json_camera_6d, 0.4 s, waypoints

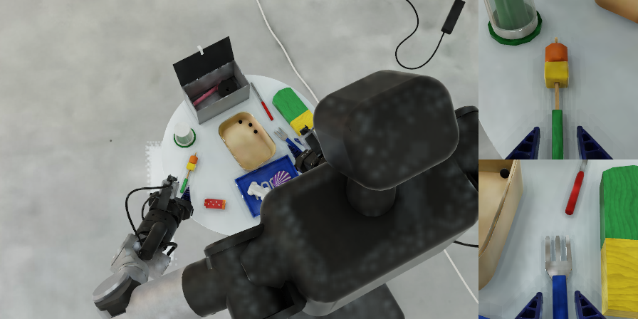R 159 -48 1423, -57 -41 71, 72 -67 20, 26. L -162 76 1380, 27 -59 76, 95 31 -9, 31. Camera 1377, 0 -28 -96
{"right": {"position": [0.159, -0.048, 1.423], "rotation": [-0.392, -0.622, -0.677, 0.719, -0.667, 0.197], "gripper": 0.026}, "left": {"position": [-0.162, 0.076, 1.380], "rotation": [0.179, -0.744, -0.644, 0.947, 0.308, -0.093], "gripper": 0.031}}

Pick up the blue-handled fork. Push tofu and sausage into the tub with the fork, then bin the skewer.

{"right": {"position": [0.157, -0.047, 1.435], "rotation": [-0.394, -0.622, -0.677, 0.718, -0.668, 0.195], "gripper": 0.027}, "left": {"position": [-0.161, 0.076, 1.399], "rotation": [0.180, -0.745, -0.642, 0.947, 0.307, -0.090], "gripper": 0.030}}
